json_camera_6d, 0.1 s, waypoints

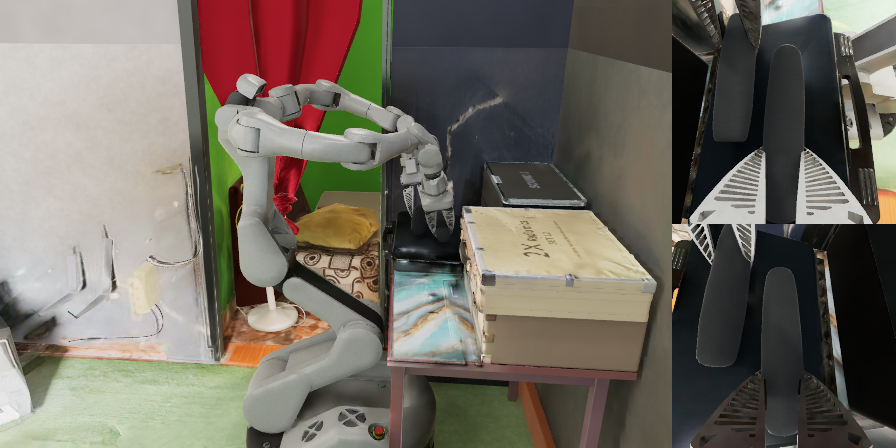R 366 21 2034, 24 75 61, 97 -15 -20, 45. L 311 -38 2215, 14 99 -3, -97 14 19, 42. Base. Camera 840, 0 -94 -34
{"right": {"position": [0.366, 0.021, 2.034], "rotation": [0.057, -0.642, 0.764, 0.969, -0.150, -0.198], "gripper": 0.045}, "left": {"position": [0.311, -0.038, 2.215], "rotation": [-0.194, -0.005, -0.981, -0.971, 0.142, 0.192], "gripper": 0.042}, "base": [0.000, 0.000, 0.000]}

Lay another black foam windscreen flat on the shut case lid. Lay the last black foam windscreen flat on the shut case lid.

{"right": {"position": [0.366, 0.022, 2.035], "rotation": [0.058, -0.641, 0.766, 0.968, -0.151, -0.200], "gripper": 0.030}, "left": {"position": [0.312, -0.035, 2.216], "rotation": [-0.191, -0.006, -0.982, -0.971, 0.149, 0.188], "gripper": 0.030}, "base": [0.000, 0.000, 0.000]}
